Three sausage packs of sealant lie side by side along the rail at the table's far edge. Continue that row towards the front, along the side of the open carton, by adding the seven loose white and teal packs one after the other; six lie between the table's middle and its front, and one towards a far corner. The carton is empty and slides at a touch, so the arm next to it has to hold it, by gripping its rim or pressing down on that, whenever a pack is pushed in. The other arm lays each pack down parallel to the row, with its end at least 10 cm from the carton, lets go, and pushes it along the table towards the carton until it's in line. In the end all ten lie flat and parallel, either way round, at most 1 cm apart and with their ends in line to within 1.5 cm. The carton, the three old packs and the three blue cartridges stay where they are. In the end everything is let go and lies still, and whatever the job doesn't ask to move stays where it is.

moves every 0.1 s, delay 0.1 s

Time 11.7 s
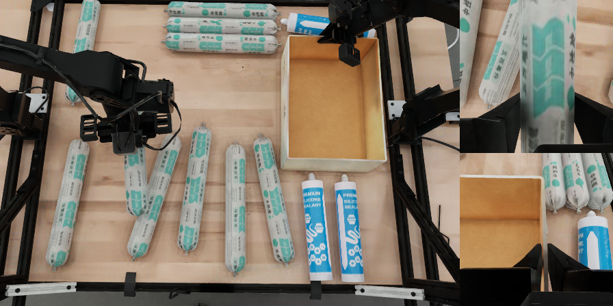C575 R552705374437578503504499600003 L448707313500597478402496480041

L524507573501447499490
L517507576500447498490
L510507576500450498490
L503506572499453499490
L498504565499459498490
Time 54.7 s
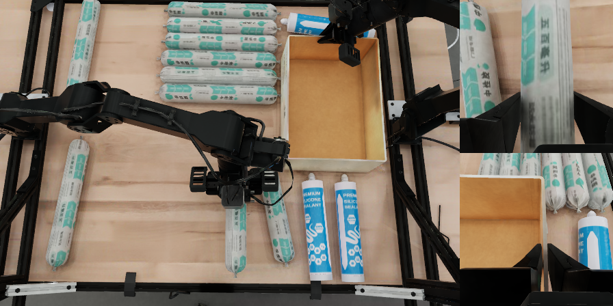C575 R552705374437578503504499600003 L503715280507591459400509502044

L501496499
L501496499
L501496499
L500498500
L500500500
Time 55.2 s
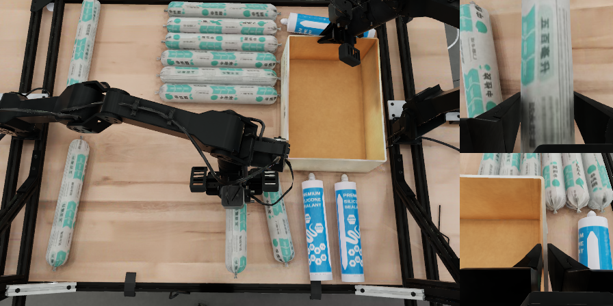C575 R552705374437578503504499600003 L503714279508591459400509502044

hold
hold
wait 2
L500500501
L499499505501497500490
L499498511501493501490
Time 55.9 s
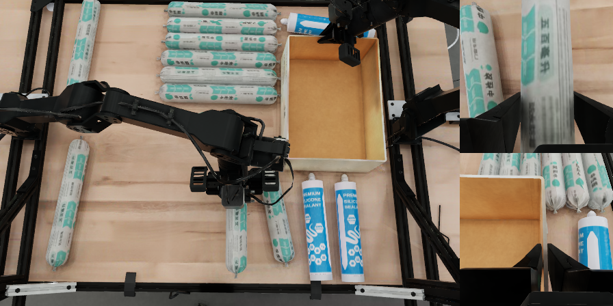C575 R552705374437578503504499600003 L503714280508591459400509501044

L498497515502490502490
L497495520502487502490
L495495524503484501490
L492495528502481501490
L489495531502479501490
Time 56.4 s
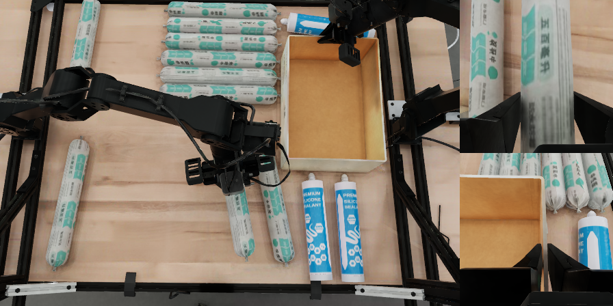C575 R552705374437578503504499600003 L501712289514593465402507481044

L486495534502477501490
L482497535503476501490
L478499536502475501490
L474500537502474501490
L472501537501473500490
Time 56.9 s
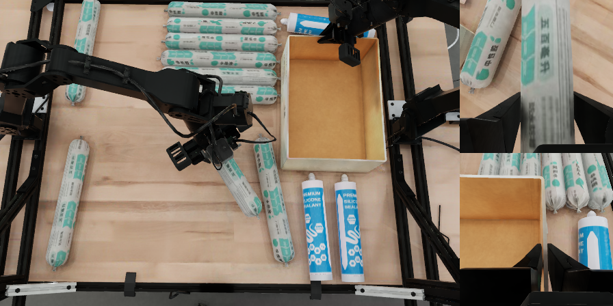C575 R552705374437578503504499600003 L492710306524594477418508444044

L469503536501472499490
L466506535501473498490
L465507533501474498490
L464509530500475498490
L464510528500476497490
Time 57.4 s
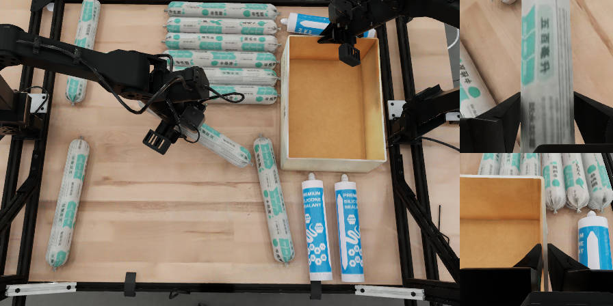C575 R552705374437578503504499600003 L476712323533594493451511413044

L465510525500477497490
L467511522500479497490
L470510519500481497490
L474510515500484498490
L480508512500487498490
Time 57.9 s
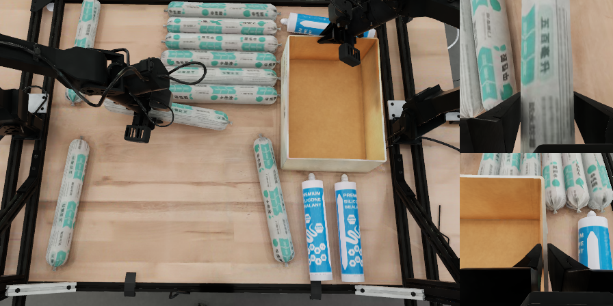C575 R552705374437578503504499600003 L459717334538592506486512402044

L485506508500491498490
L492503505500495498490
L497502502
L499501501
hold
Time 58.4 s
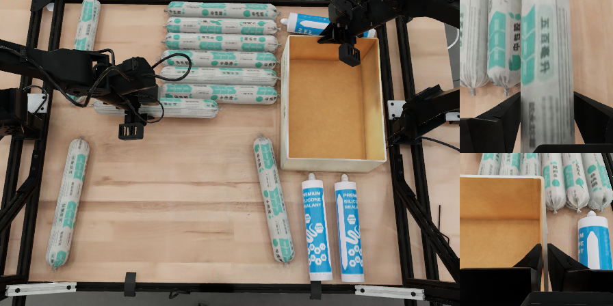C575 R552705374437578503504499600003 L454719336539591510497512401044

hold
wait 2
L501511502
L502522503
L502520502
L501513500
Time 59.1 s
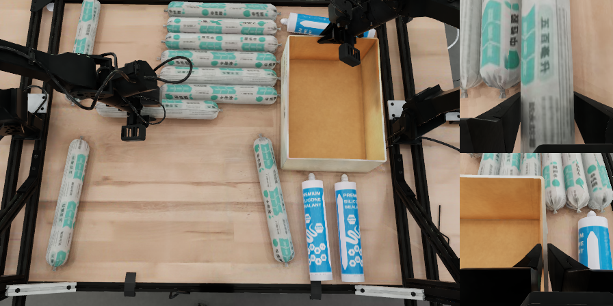C575 R552705374437578503504499600003 L454724337539591511498513401044

L500506500500500501517
L500502500500500500517
L500501500500500500515
L498502500
L498502500
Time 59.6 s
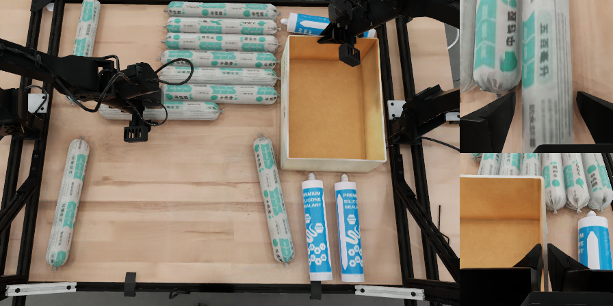C575 R552705374437578503504499600003 L455725337540591511498513401059

L498502500
L499502500
L499487498
L500471496
L501463495
L499464495
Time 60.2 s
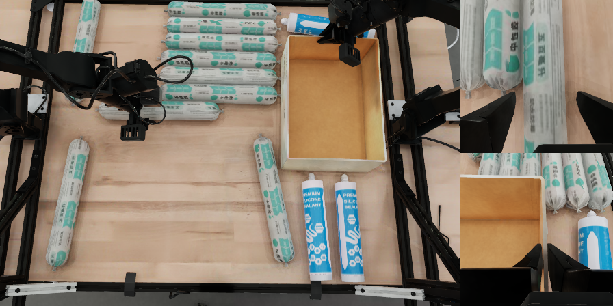C575 R552705374437578503504499600003 L455719336539591511498513401059

L501477497
L500492499
hold
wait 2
L496502502500500502500
L484507505500500508500
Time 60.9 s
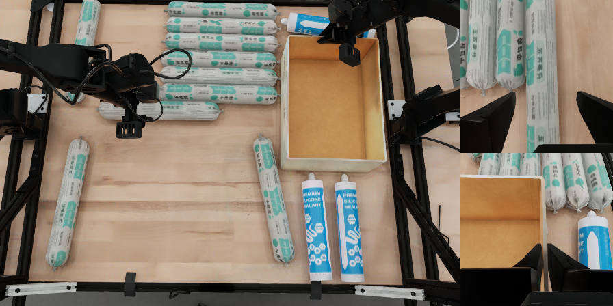C575 R552705374437578503504499600003 L455712335539591511498513401059

L468512509499499516500
L454513511499499522500
L444511510497498526500
L440507507496498527500
L441501504494498526500
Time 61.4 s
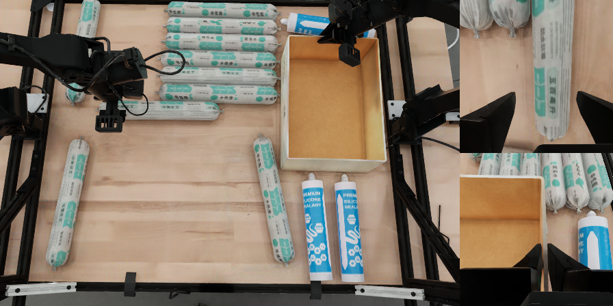C575 R552705374437578503504499600003 L434716339508599509497509400059

L448497500493499523500
L458494499494499518500
L474495498496499511500
L490498499499499504500
hold
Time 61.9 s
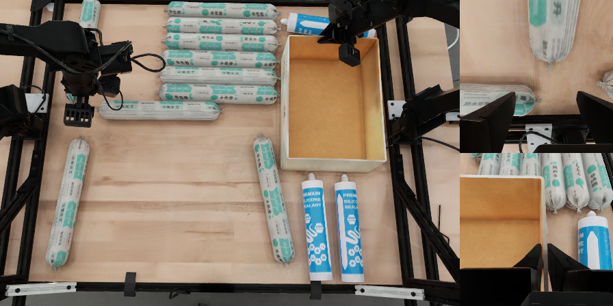C575 R552705374437578503504499600003 L414714339477597499498499400059

hold
hold
hold
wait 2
L500506500499500500460
L500512501500500501460
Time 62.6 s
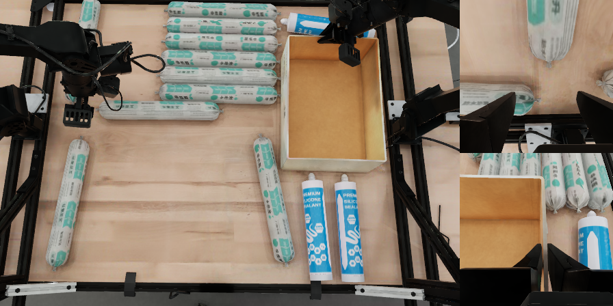C575 R552705374437578503504499600003 L414715339477597499498499400053

L500515501500500500460
L500516500500501500472
L500516500500501500486
L500515500
L500515500
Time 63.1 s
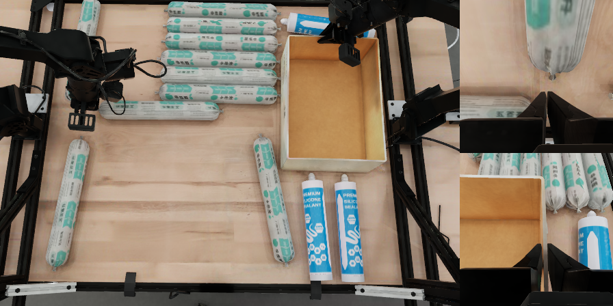C575 R552705374437578503504499600003 L414722339477597499497499400000

L500515500
L504511500
L507507500
L511502500
L513501500
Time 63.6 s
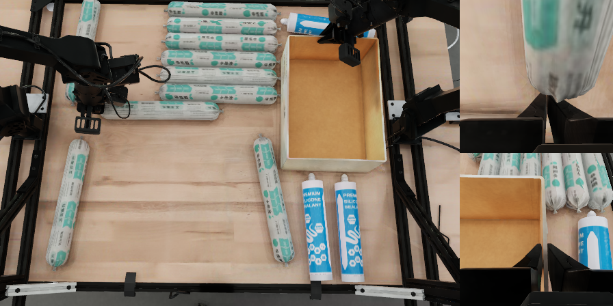C575 R552705374437578503504499600003 L416727339477597500497499400000

L518500500
L524499499
L527499499
L527499499
L527500499
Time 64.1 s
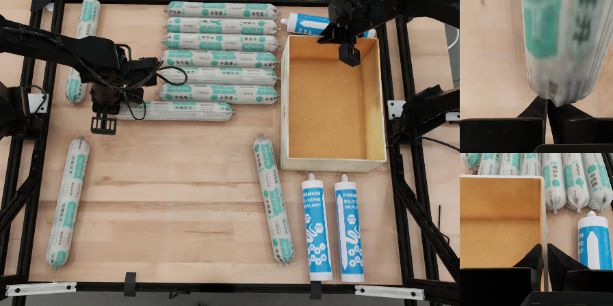C575 R552705374437578503504499600003 L425727339476597500497499400000

L526500499
L526499499
L526499499
L525500499
L524500499
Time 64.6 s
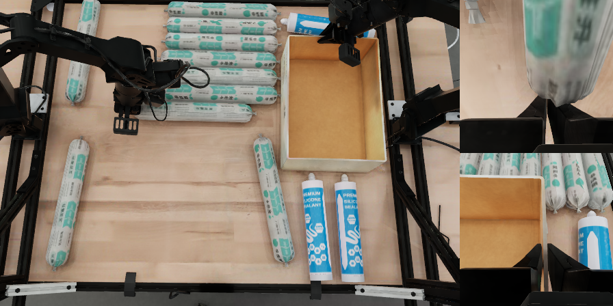C575 R552705374437578503504499600003 L437727339476597500497499400000

L523499499
L523499499
L523500499
L523500499
L517500499
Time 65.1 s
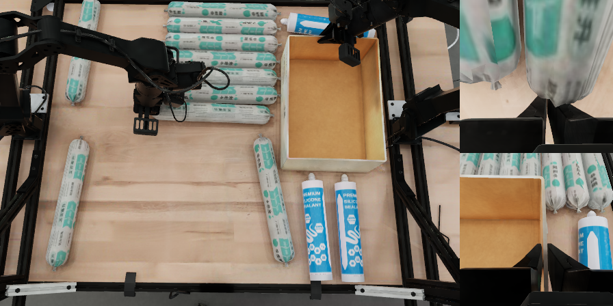C575 R552705374437578503504499600003 L448727339476597500497499400000

L511500499
L501494500500500492530
L496488500499499484530
L496472500499500480540
L498457500499500480538
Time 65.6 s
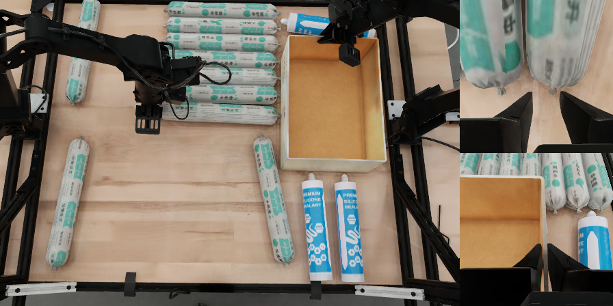C575 R552705374437578503504499600003 L451724338490599499498499400030

L499470500500500488528
L501489500500500495512
hold
hold
hold
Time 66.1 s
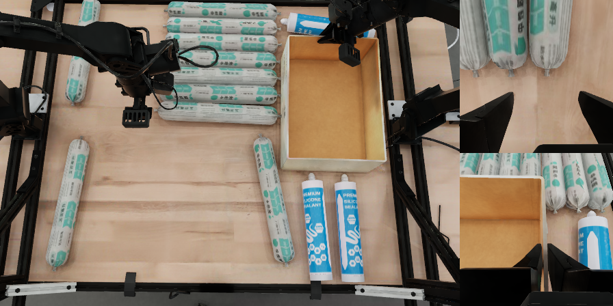C575 R552705374437578503504499600003 L451714338504600499498499400063

hold
L503499500500501500500
L511497498500505499500
L523496494501511497500
L535494490502516495500
L545492486503520494500
L552491481503523493500
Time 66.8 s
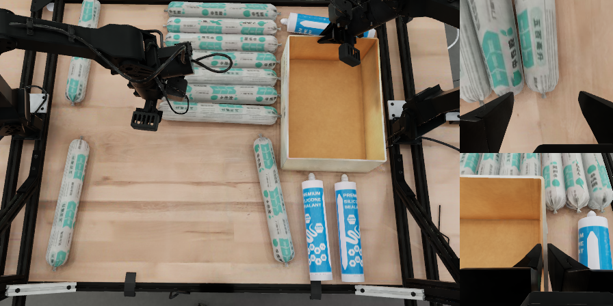C575 R552705374437578503504499600003 L461713336508600499481501402063

L557492475504527492500
L560494468504529492500
L561494463505530491500
L559496458505531490500
L556498453506531490500
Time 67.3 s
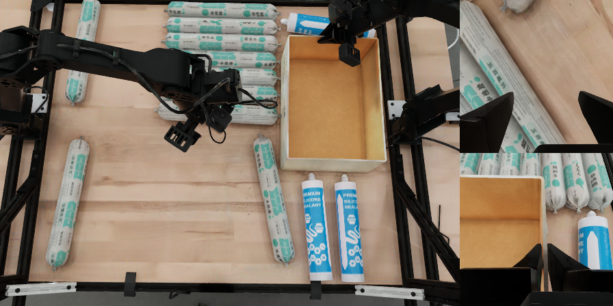C575 R552705374437578503504499600003 L490710321522598498439512422063

L551499449506530490500
L544501449506529490500
L537502449506527491500
L531503453505524492500
L524503457504521492500
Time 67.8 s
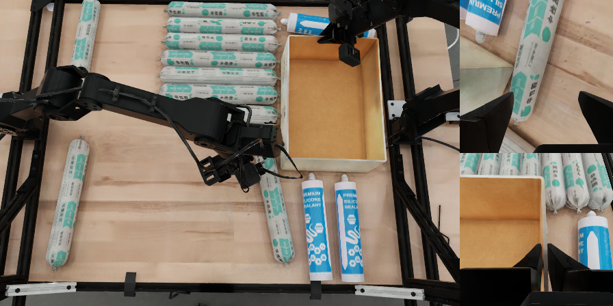C575 R552705374437578503504499600003 L513711296535593492412530462063

L518504464504517493500
L512502473503512495500
L507501484502507497500
L502500494501503499500
hold
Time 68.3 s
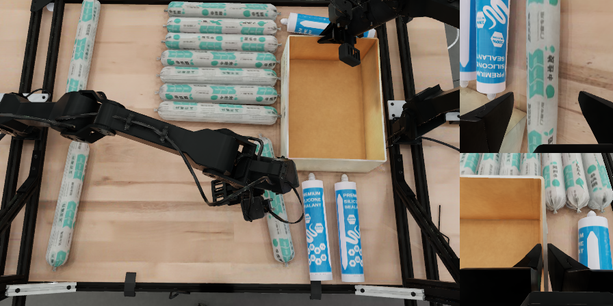C575 R552705374437578503504499600003 L520712283541591487409539484063

hold
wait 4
L505510502500500499492
L509519504500500497492
L512527505500500498494
L513528503
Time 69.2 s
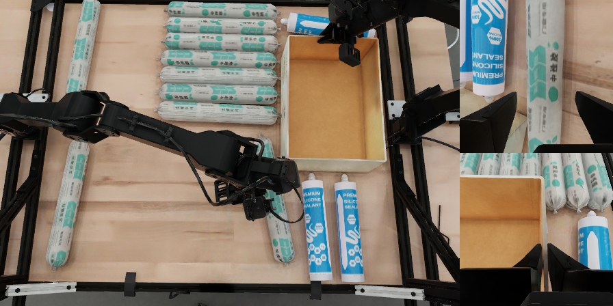C575 R552705374437578503504499600003 L522717284543590487410541485056

L509519501
L505510500
L503504500
L503504500
L501504500500500500460
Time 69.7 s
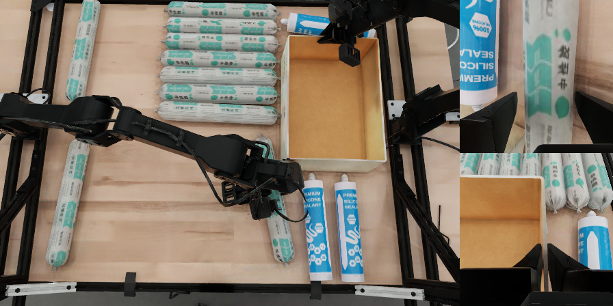C575 R552705374437578503504499600003 L526724284543590488410541485055

L502502500499500500460
L500502500499500500460
L501501500500500500461
L494488503500500500461
L489473505500500500461
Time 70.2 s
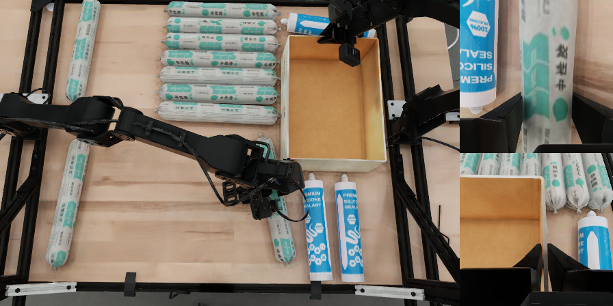C575 R552705374437578503504499600003 L526725284543590487410541485040

L486466507
L488459507
L494474504
L498489501
L500496498
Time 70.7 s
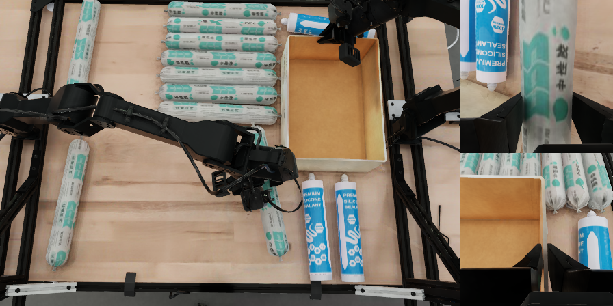C575 R552705374437578503504499600003 L520713288542590488410540484040

L501496498
L501495499
L501495499
L501497499
L501497500
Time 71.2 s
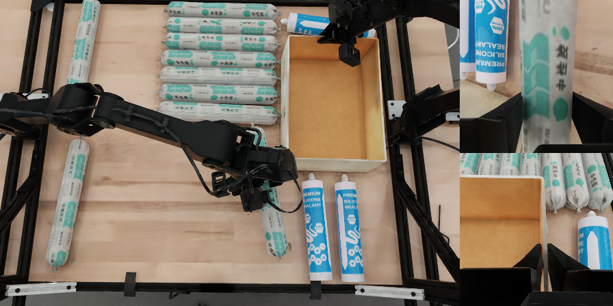C575 R552705374437578503504499600003 L520713287542590487410540484040

L501498500
hold
hold
L498501501
L495501503500496502490
L490501507500491503490
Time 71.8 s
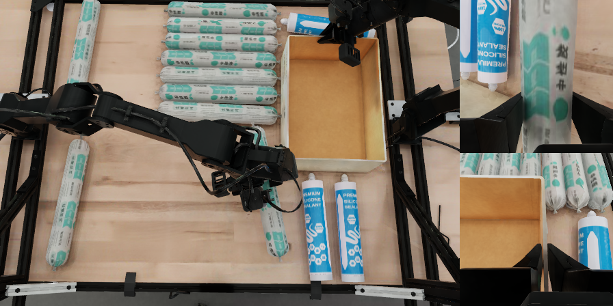C575 R552705374437578503504499600003 L520713287542590487410540484039

L484500510499486504490
L479501514499483504490
L474502517499480505490
L468503519499477505490
L464503522500474505490
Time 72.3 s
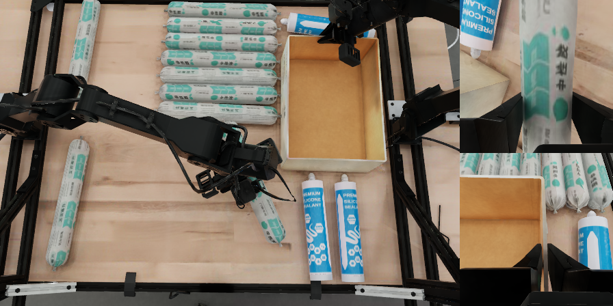C575 R552705374437578503504499600003 L510713293537593498415533460039

L459504524501473504490
L456503527501472503490
L453504528502471502490
L452505528503471501490
L451505529503472499490
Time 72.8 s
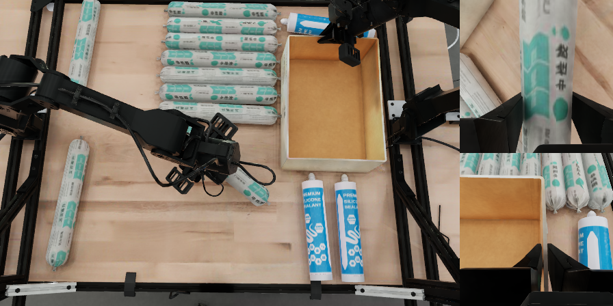C575 R552705374437578503504499600003 L488714306529594517441532426039

L451507528503473498490
L453506527504474497490
L455507526504477497490
L459506523504480497490
L464505520504483496490
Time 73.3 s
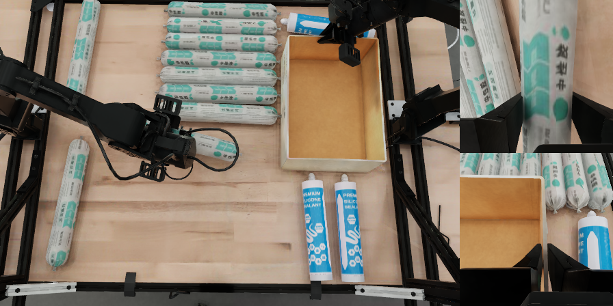C575 R552705374437578503504499600003 L465716319522591534478539411039

L471504517504486497490
L479504513503490498490
L488502508502494498490
L494501503
hold
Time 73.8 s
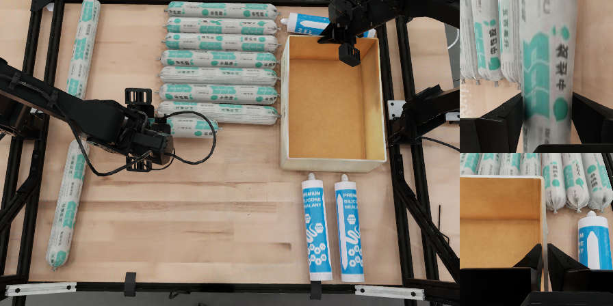C575 R552705374437578503504499600003 L454717325519589542496544410039

hold
hold
L499501502
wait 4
L500512500
L500523501
L499520502
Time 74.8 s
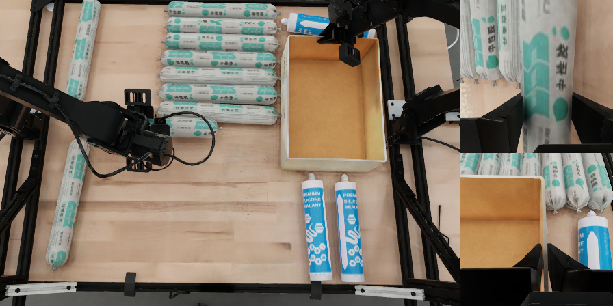C575 R552705374437578503504499600003 L454720325519588543497544410039

L500510501
L501505499
L501505499
L500503500500501500515
L500501501500501500515
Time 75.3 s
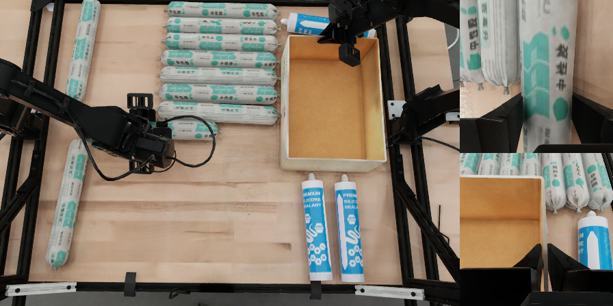C575 R552705374437578503504499600003 L454725325520588543497544410039

L499500500500500501513
hold
hold
L499502500
hold
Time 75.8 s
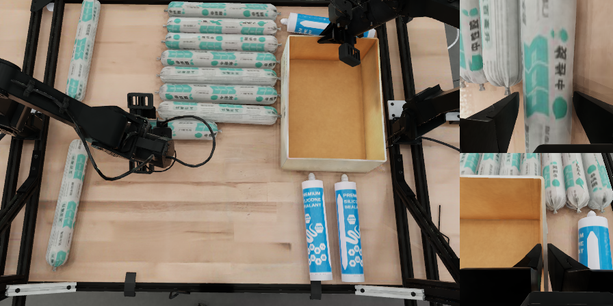C575 R552705374437578503504499600003 L454724325520588543497545411051

L500489494499500500508
L500476488500500500508
L500469485500500500505
L499470485
L500482491
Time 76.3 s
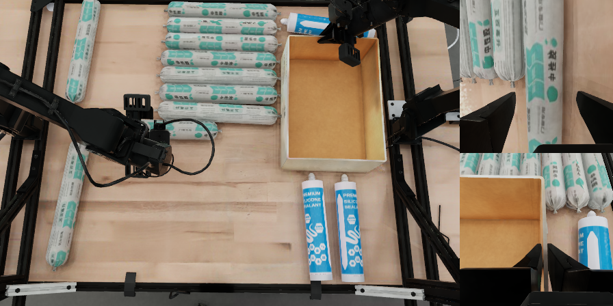C575 R552705374437578503504499600003 L454716321519588543496545411059

L500493497
hold
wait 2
L492501506498500503500
L469505517493498512500
L441508526485496522500
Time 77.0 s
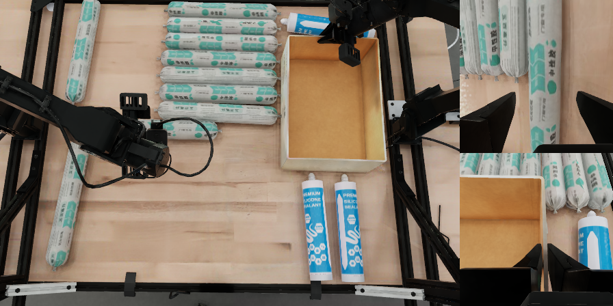C575 R552705374437578503504499600003 L451713321517590541496542410059

L419508524478495527500
L415505512473494525500
L427502499474494520500
L453500494482495511500
L481500496493498504500
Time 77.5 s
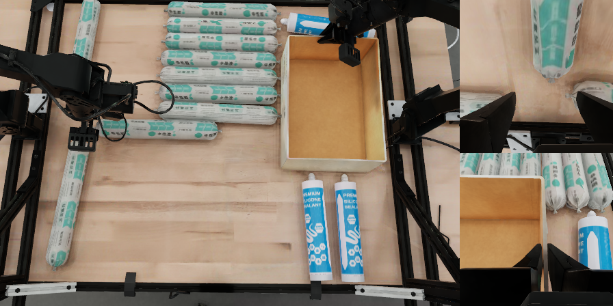C575 R552705374437578503504499600003 L416715327478597504496503400059

L496500499
hold
hold
hold
L500506501500500500460
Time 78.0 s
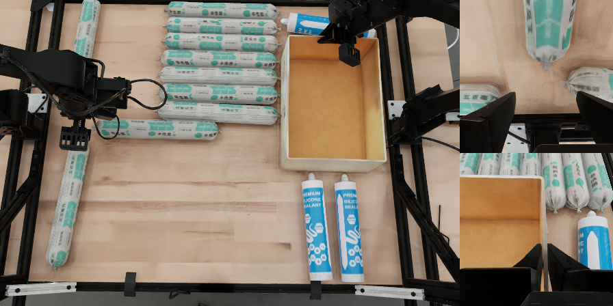C575 R552705374437578503504499600003 L413715326476597500497499400059

L500511501500500500460
L499515501500500500460
L499515501500500500473
L499515502500500500486
L499515502
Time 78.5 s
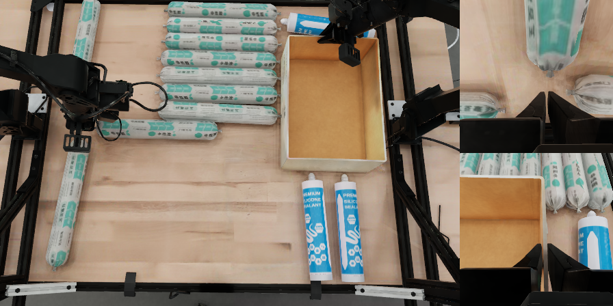C575 R552705374437578503504499600003 L413720327477597500498500400001

L499515501
L499515501
L503511500
L507506500
L510502500
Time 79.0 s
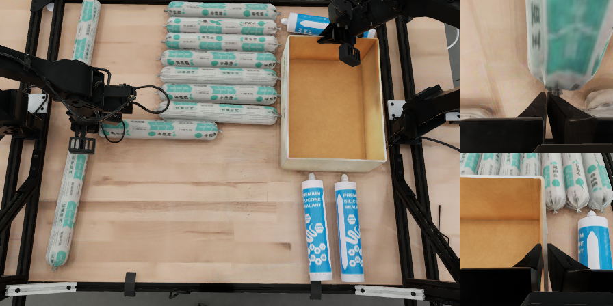C575 R552705374437578503504499600003 L413727327477597500498500400000

L512501500
L518500499
L524500498
L527499498
L526500499
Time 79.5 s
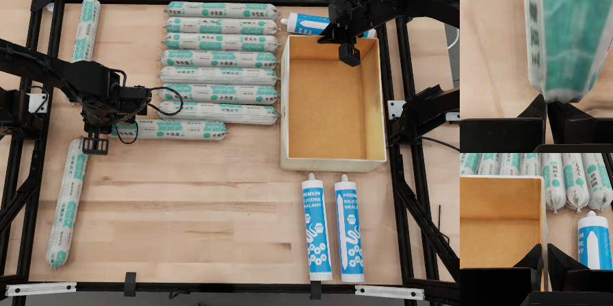C575 R552705374437578503504499600003 L421727327476597500497500400000

L527499499
L527499499
L526500498
L526500498
L525500498
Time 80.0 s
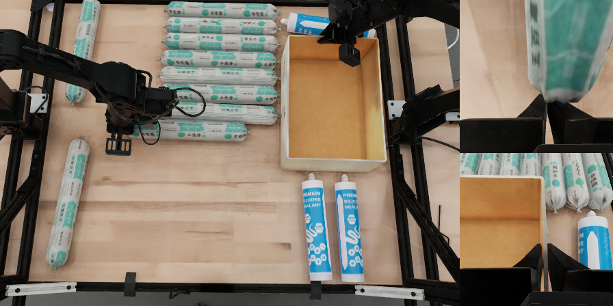C575 R552705374437578503504499600003 L434727327476597501497500400000

L523500499
L522500499
L523500499
L523500499
L523500499
